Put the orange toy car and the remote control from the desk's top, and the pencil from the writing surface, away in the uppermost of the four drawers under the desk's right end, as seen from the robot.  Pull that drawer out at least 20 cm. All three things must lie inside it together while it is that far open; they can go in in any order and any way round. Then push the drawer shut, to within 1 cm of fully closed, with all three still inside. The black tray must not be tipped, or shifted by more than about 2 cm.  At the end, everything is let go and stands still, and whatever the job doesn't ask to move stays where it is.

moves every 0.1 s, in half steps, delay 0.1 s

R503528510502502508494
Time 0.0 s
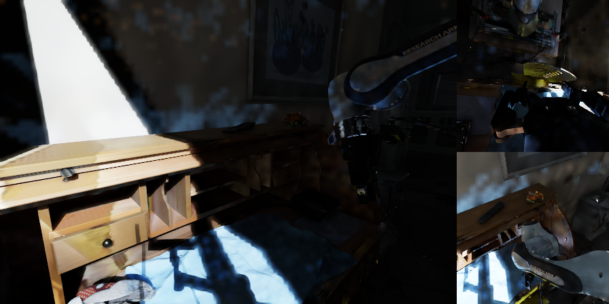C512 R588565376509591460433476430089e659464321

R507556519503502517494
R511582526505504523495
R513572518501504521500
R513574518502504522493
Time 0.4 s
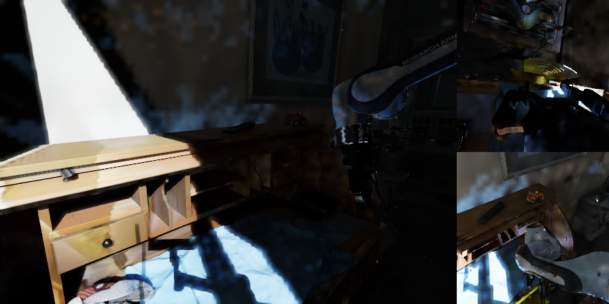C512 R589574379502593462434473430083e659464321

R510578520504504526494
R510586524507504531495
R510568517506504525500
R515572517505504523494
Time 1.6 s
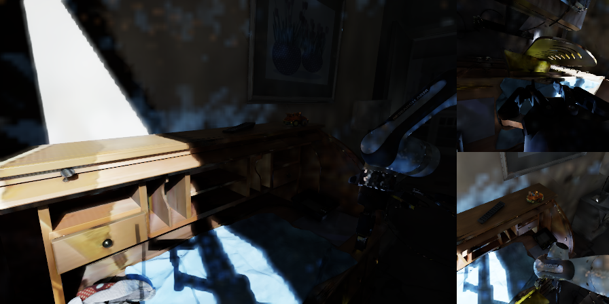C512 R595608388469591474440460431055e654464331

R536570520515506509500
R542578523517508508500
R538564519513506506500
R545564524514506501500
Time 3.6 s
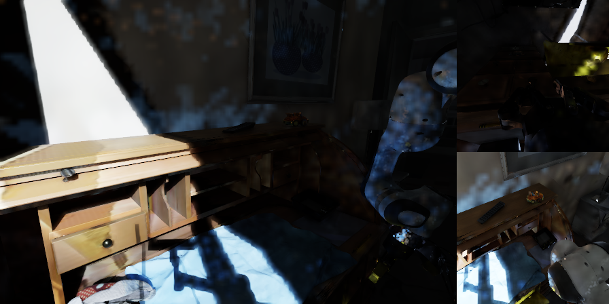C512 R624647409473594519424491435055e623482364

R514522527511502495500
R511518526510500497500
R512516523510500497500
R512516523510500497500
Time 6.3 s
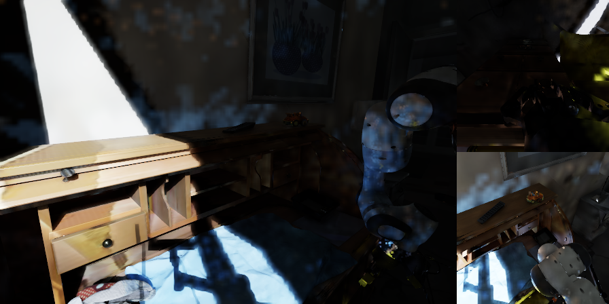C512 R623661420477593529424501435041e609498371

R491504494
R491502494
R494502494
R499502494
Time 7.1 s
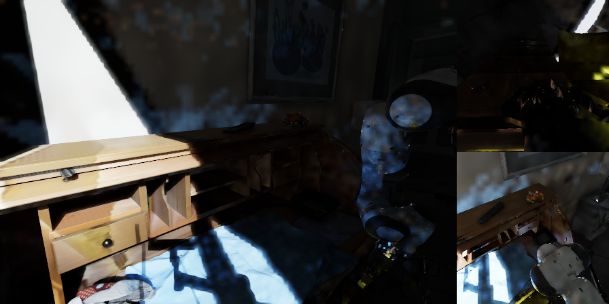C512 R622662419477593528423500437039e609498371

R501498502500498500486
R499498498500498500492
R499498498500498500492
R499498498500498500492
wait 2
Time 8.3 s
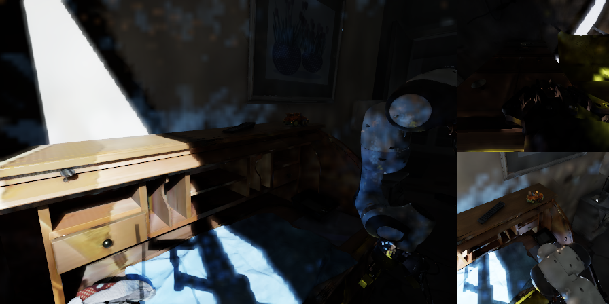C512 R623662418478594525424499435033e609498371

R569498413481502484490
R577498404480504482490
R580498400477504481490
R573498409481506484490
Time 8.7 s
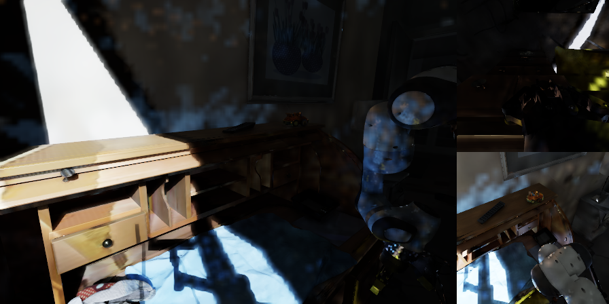C512 R629662410484597518425500434033e610497371

R575498405481506484490
R577498404481506484490
R571498410481506484490
R574498406479506485490
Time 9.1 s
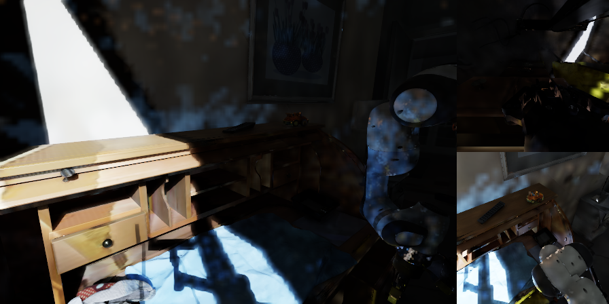C512 R638662400491599510425500434033e611496370

R577498404479506485490
R570498411482506485490
R567498414483508487490
R562498420484508486490
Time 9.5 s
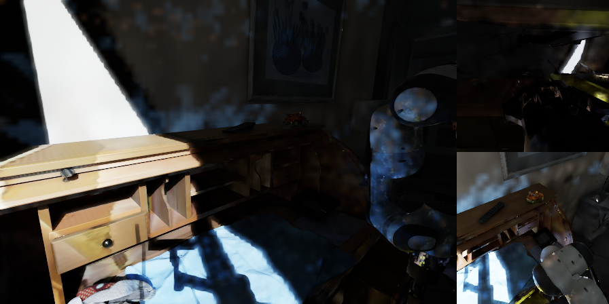C512 R646662391497600503425499434033e611496371

R557498428486508488490
R549498435488508488490
R543498443489506490490
R539498448491506489490
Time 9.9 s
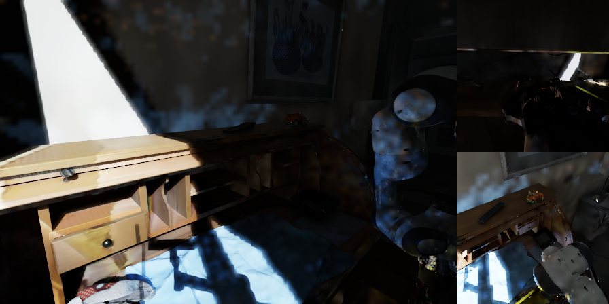C512 R651662384501600498425499434033e611496372

R536498452492506491490
R533498454492506491490
R533498454492506491490
R533498454492506491490
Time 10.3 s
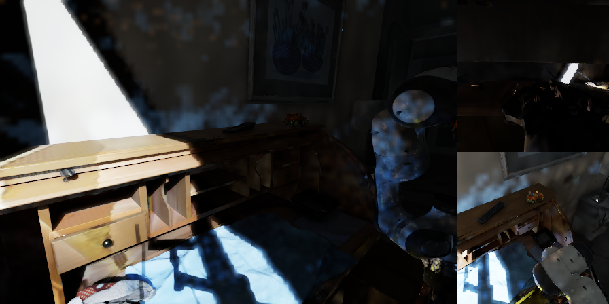C512 R653662381503600496425499434033e611497372

R533498454492506491490
R531498458493506493490
R526498463493506493490
R524498467494506494490
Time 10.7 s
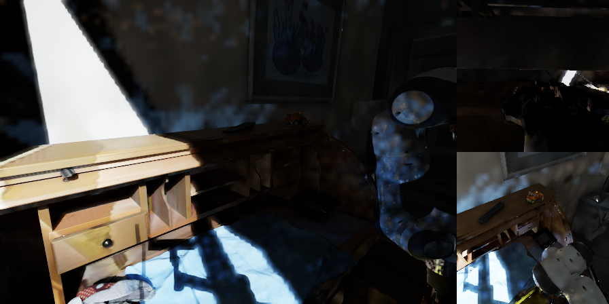C512 R655662380504600494425499434033e611497372

R522498470494506494490
R520498471494506494490
R520498471497506495490
R518498472497506495490
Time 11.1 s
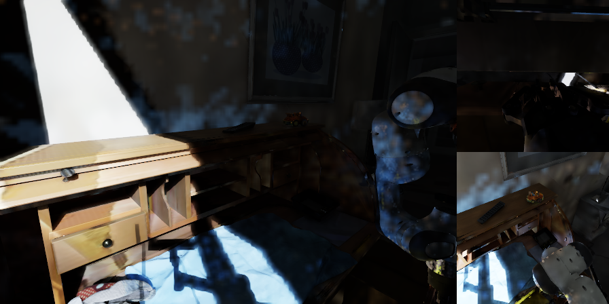C512 R656662379505600493425499434033e611497372

R514498477498506497490
R508498486499506498490
R500498496
R493498504
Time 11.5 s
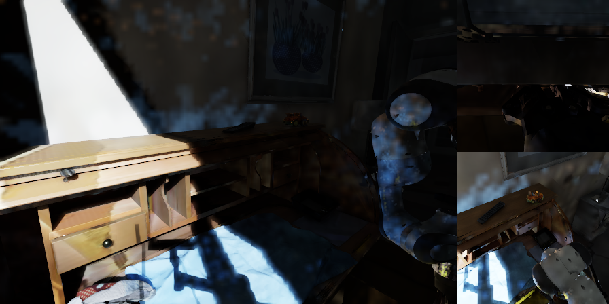C512 R659662375507599491424500435033e610498373

R490498506
R491498508
R491498508
R489500509
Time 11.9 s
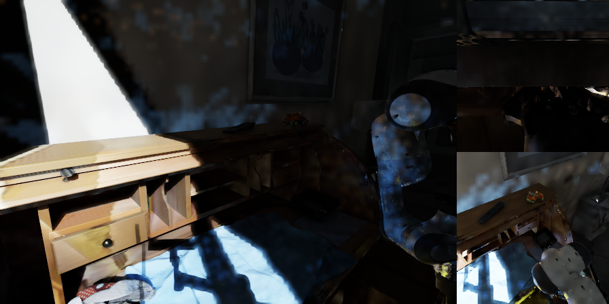C512 R659662375507599491423500436033e610498373

R489498509
R489500509
R491500508
R491500508
R495500503502500503514
R500500500502500503513
R500500500501498502513
R503500501501496502505
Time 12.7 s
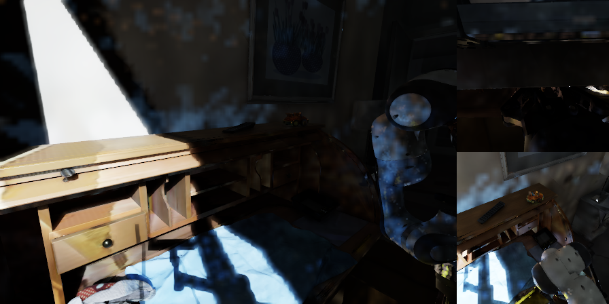C512 R659662374507599491422500438044e610498373

R505474501493496497500
R509450499486494492500
R504426495478494487500
R493410500475496485500
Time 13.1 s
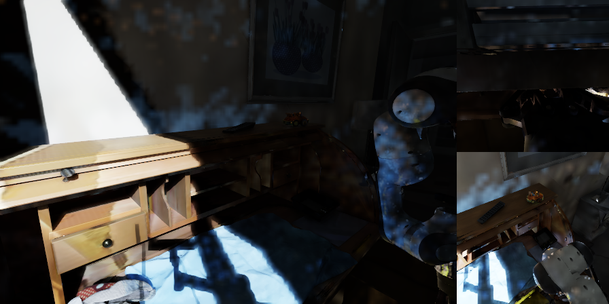C512 R660659372510598485422499438046e612496371

R480406498471498483500e513396368
R471402487464498480500e479412342
R461400470454498474500e456430332
R454398455448498468500e449448339
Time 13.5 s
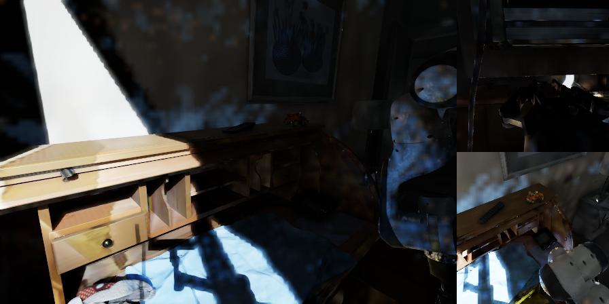C512 R658650374514595473422494438046e615485360

R453408484466500471500e469458364
R457424526490502476500e489466397
R464448557509504485500
R467480581523510495500
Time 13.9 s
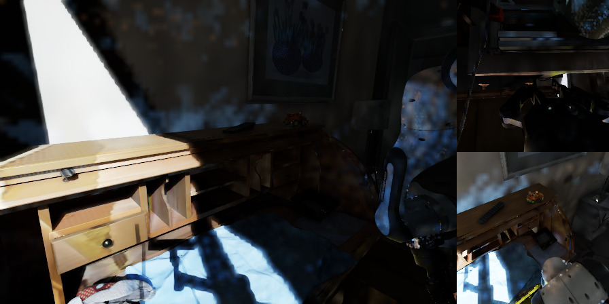C512 R649639372524589463420496440046e611480344

R468502594531514500500
R476508592530512503500
R471518595534516505500
R468524597537520508500
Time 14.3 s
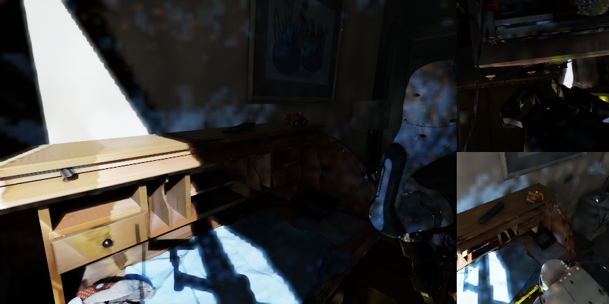C512 R645640380521593471416503446046e612479342

R464522595540526511500
R465518589541528513500
R467502576535530516500
R466490563533530520500
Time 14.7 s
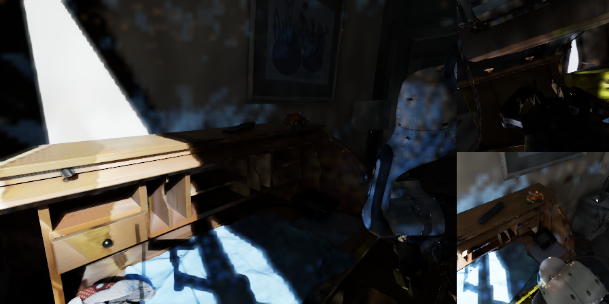C512 R639644390513599489407508464046e613480347

R465470550526532524500
R464456541523534526500
R464442534521536527500
R466432525519538528500
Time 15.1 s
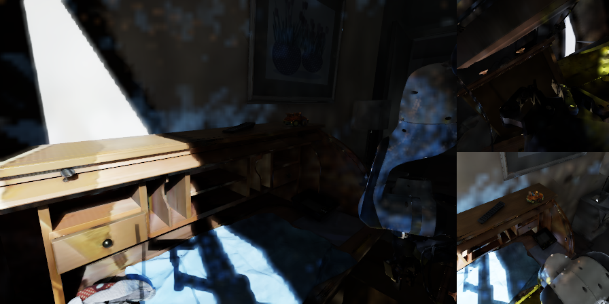C512 R635641394503600498402503483046e619477349

R469426521517540527488
R471424525514542527488
R474426534511544526490
R475428543509544523500
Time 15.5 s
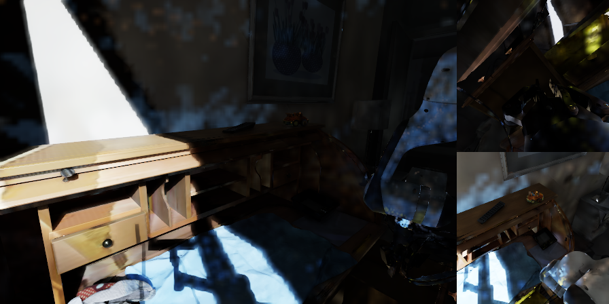C512 R631633397492600505401492506034e632470345

R476436557507544519500
R478442567507546515500
R485452584502548511500
R493460593499548505500
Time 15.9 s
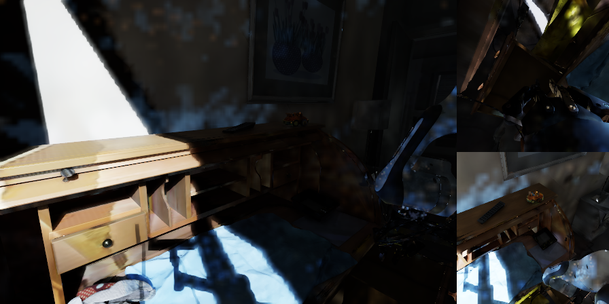C512 R626625403485598510406483530034e647466342

R498472600492548498500
R501482602486546492500
R507492580488530491500
R514502576486526485500
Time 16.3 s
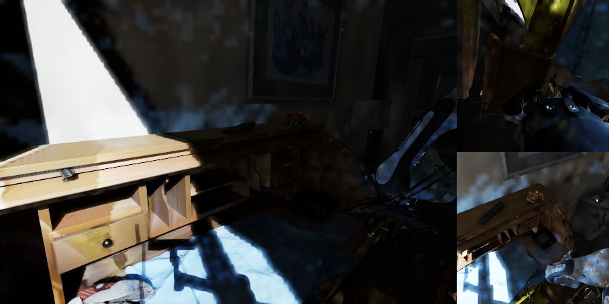C512 R624619415484598511418481554034e651466341

R517510570484524482500
R518514568484522482500
R521514557487514482500
R525516553490510483500
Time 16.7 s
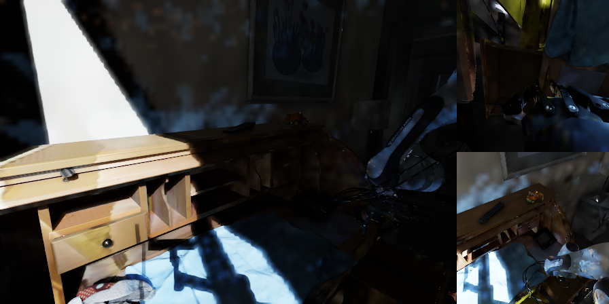C512 R623618423488599506428487568034e647467345

R525514548491508482500
R525512545491508482500
R524510544492508484500
R523510542492506484500
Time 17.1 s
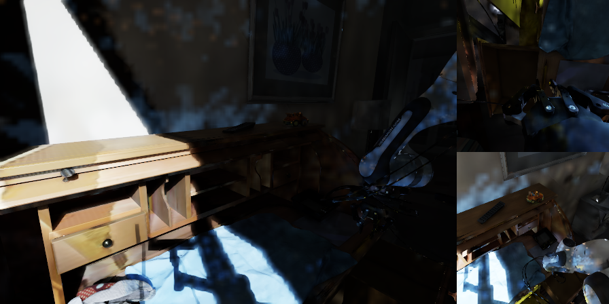C512 R623618427492600504433492574034e642469347

R522510540492504484500
R522510540494504483500
R520510537495502484500
R520510530496500486500
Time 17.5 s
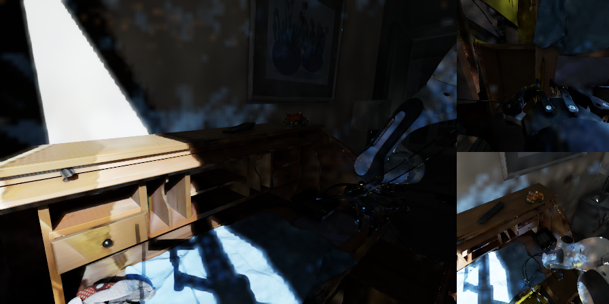C512 R623618430494600502436495577034e640469349

R519510524495496489500
R520510521495496489500
R520508518495494489500
R520508518497494490500
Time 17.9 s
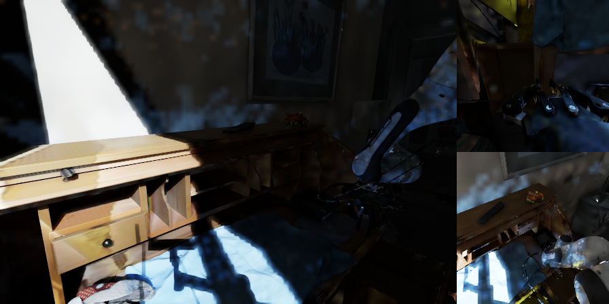C512 R624619431496600502437496578034e639470350

R517508516498494492500
R511506510499496494500
R506504506
hold
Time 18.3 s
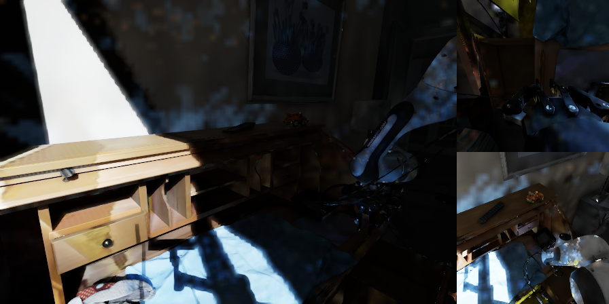C512 R626620433500600500436500577034e636471351

hold
R498498497
R498496497
R498496497
R498496497
R498496497
R498496497
R498496497
R498496497
R497518499
R497534499
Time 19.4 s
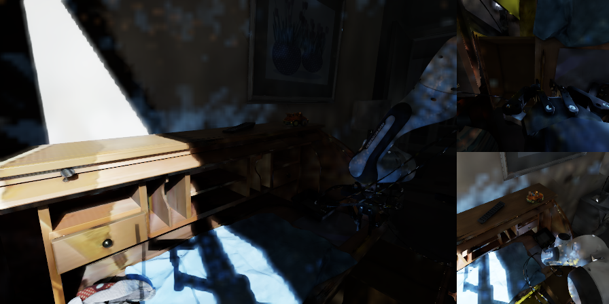C512 R626620434500600500436500576034e635472352

R497548502
R500548504
R505550509
R506548513
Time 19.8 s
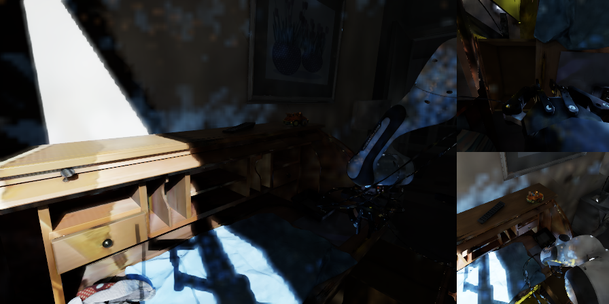C512 R625623432499600499435500576034e633473353

R503546517
R504542518
R504538518
R504536518
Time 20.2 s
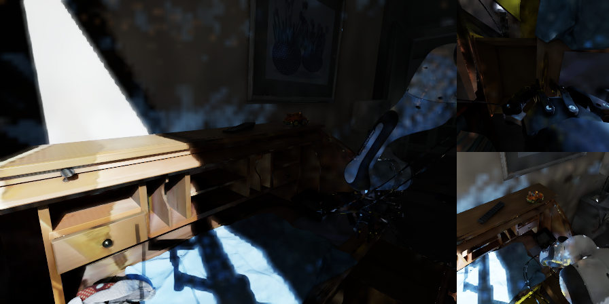C512 R625627432499600498435500576034e630475356

R503536517
R505538516
R504534514
R504528514
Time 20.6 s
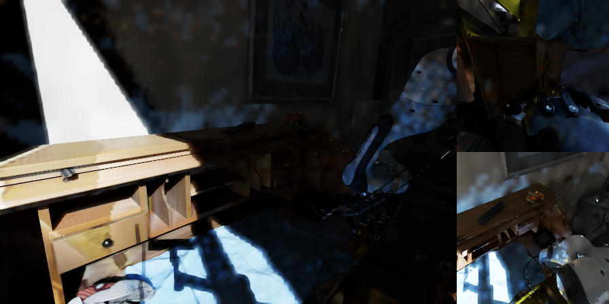C512 R625629432499600499435500576034e629476357

R504524514
R504520514
R504520514
R504520514
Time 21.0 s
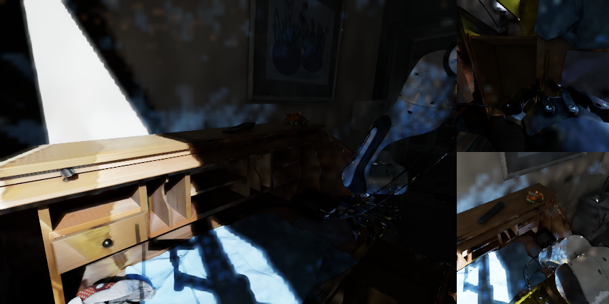C512 R625630432499600499435500576034e628477358

R505518511
R504514507
R502508503
hold
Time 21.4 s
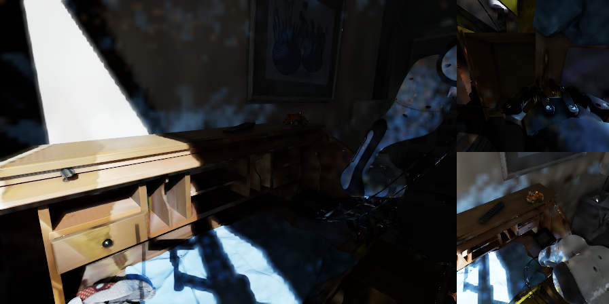C512 R626632434500600500435500576034e627478360

hold
R500500500
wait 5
R501500497500500500466
R501500497500500500466
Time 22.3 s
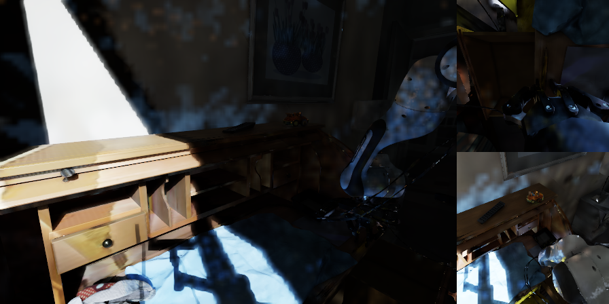C512 R626632434500600500436500576033e627479360

R501496497500500500469
R501496495499500498479
R501496495499500498489
R501496495499500498493
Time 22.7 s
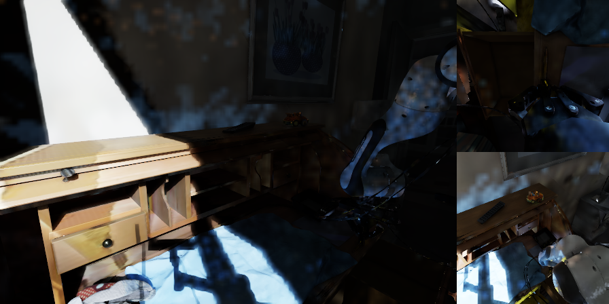C512 R626632434500600501436499576007e627479360

R501496495499500498493
R501496495499500498493
R501496495
R501496495
R503496493
R503498493
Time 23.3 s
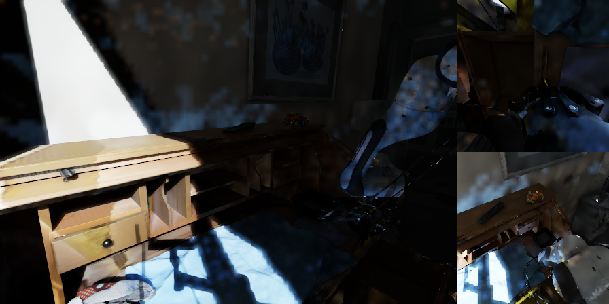C512 R626632434500600501435500576007e626479360

R501498495
R500498496
R500498496
R500498496
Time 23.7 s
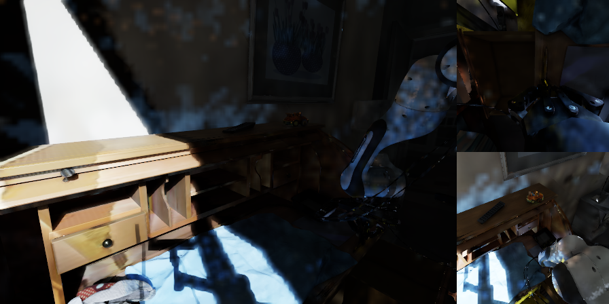C512 R626632434501600501436500576007e626479360

R500498496
R498498497
R498498497
R498498497
R498498497
R499496498
hold
R498496501
R497496502
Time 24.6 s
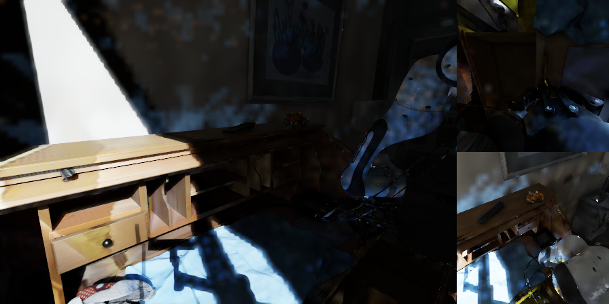C512 R626632433501600500436501577007e626478360

R498498504
R499498503
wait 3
R512480486507492500493
R523460469516484500493
R536468448524472497493
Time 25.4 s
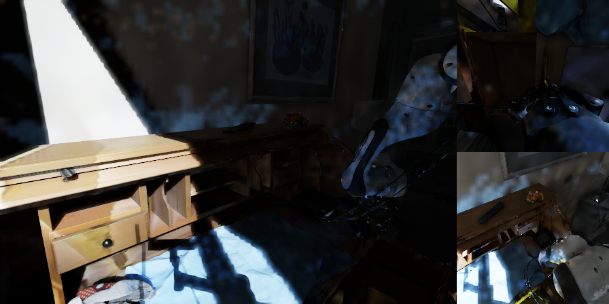C512 R628630433502600502434500575007e628477358

R539480425529464494493
R540506412529458490493
R542524411526454484493
R531522439520464488493
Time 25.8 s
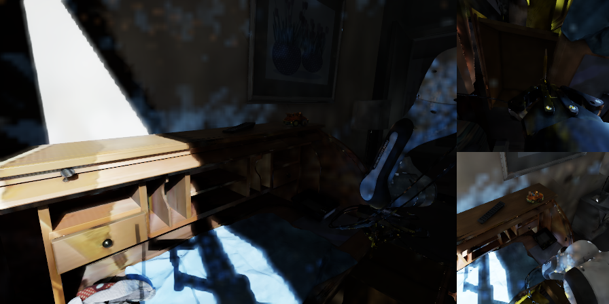C512 R633629423504599514423494564007e633473353

R531536455513468487493
R535548469509470488493
R543566471508468486493
R544586473501470486493
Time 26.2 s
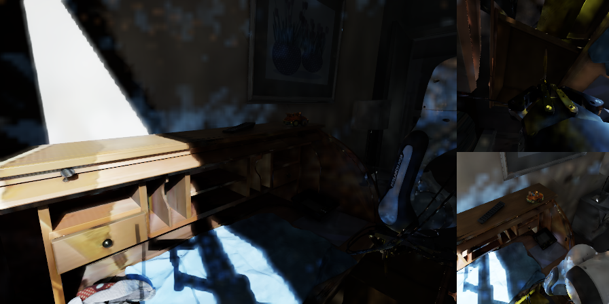C512 R636635414506598521413495548007e634475358

R540602473494474490493
R533612477490476492493
R523592491491482494493
R509598504493482497493
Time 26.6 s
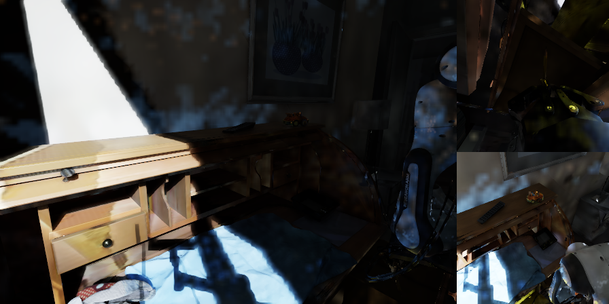C512 R641645408508598518408500539007e633481368

R495604515494482501493
R490612518493480504493
R496600516495486503493
R490590525498488504493
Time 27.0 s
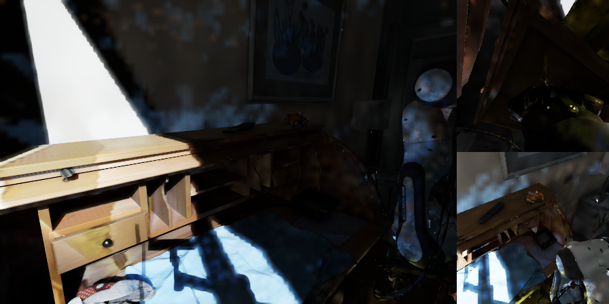C512 R641656408506599515405501532007e632491379

R480580529499490505493
R472570531500490507493
R474562530501490506493
R479554527501492506493
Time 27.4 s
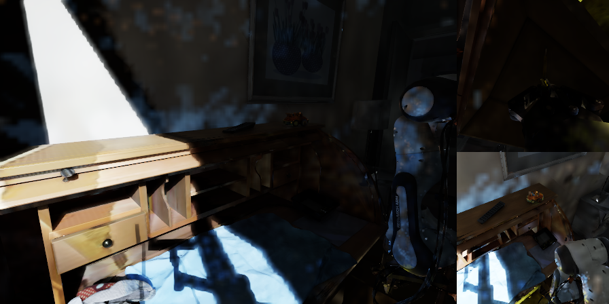C512 R638664411504599513404500528007e633499386

R485544518500494504493
R486538516500496504493
R487534513502496503493
R485534514501496506493
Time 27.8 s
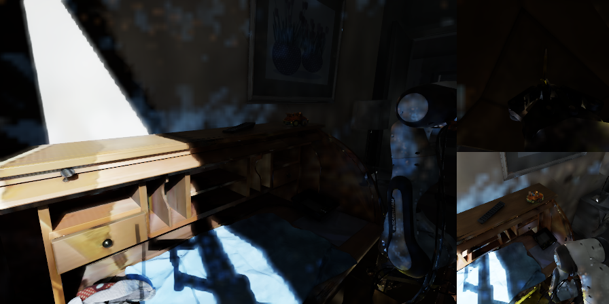C512 R636667414502599513403499526007e633502388

R485534514501496506493
R485534514501496506493
R488532512
R491530508
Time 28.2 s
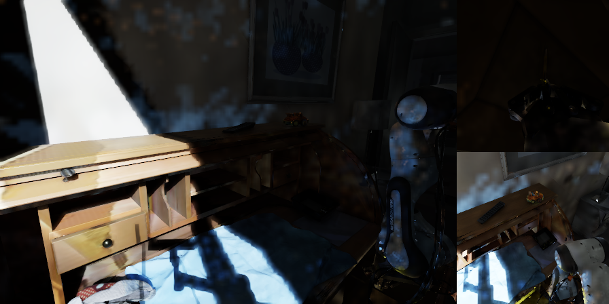C512 R634668416501599514403497525007e634503389

R493528504
R494526501501498502515
R496524500501498502515
R496524500501498502515
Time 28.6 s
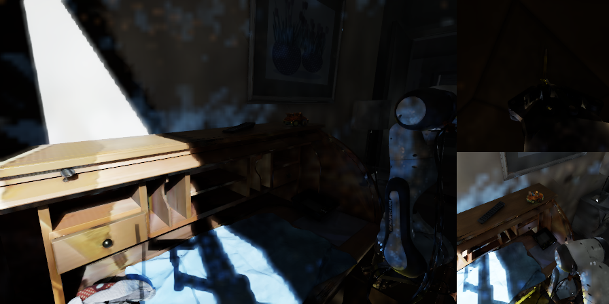C512 R634669417500599514403497525011e634505390

R497522499501498502506
R500516500
R503510501
hold
